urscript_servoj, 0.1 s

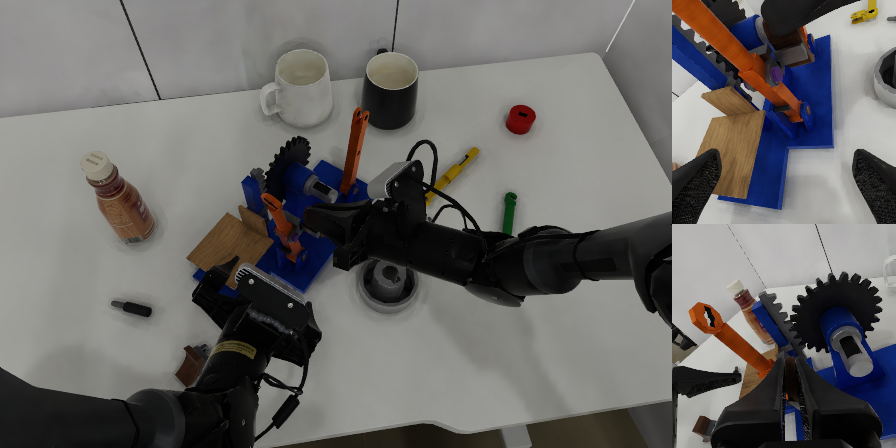R joints 26 113 -45 -36 -54 41, 361 7 132, 51 83 -23, 71 -55 -44, 7. L joints -59 105 -31 -59 -47 52, 295 76 75, 82 -19 -54, -46 -78 -42, 100. Camera 24 15 687, 50 -4 -86, -8 -100 0
servoj([0.4623, 1.9805, -0.7897, -0.6340, -0.9502, 0.7118]) # right
rq_move(237) # right
servoj([-1.0351, 1.8341, -0.5399, -1.0292, -0.8199, 0.8999]) # left
rq_move(0) # left

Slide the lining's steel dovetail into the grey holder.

servoj([0.4650, 1.9838, -0.7992, -0.6377, -0.9493, 0.7242]) # right
rq_move(255) # right
